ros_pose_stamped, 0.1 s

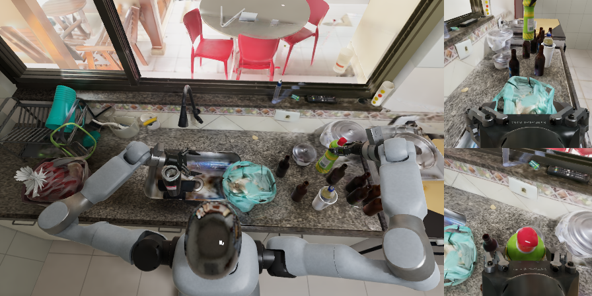R 470 -508 391, 57 22 -79, 37 -93 1, 69. L 408 100 298, 15 -85 -50, -98 -17 0, 101. Camera -121 -31 1287, 53 3 -85, 5 -100 -1
right_pose: {position: {x: 0.4696, y: -0.5076, z: 0.3915}, orientation: {x: -0.930, y: -0.178, z: -0.317, w: 0.058}}
right_gripper: {position: 0.0687}
left_pose: {position: {x: 0.4077, y: 0.0997, z: 0.2983}, orientation: {x: 0.662, y: -0.557, z: 0.386, w: 0.321}}
left_gripper: {position: 0.1012}

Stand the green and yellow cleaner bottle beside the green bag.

right_pose: {position: {x: 0.4693, y: -0.5081, z: 0.3727}, orientation: {x: -0.930, y: -0.178, z: -0.316, w: 0.056}}
right_gripper: {position: 0.0451}
left_pose: {position: {x: 0.4077, y: 0.0996, z: 0.2983}, orientation: {x: 0.662, y: -0.557, z: 0.386, w: 0.321}}
left_gripper: {position: 0.1015}
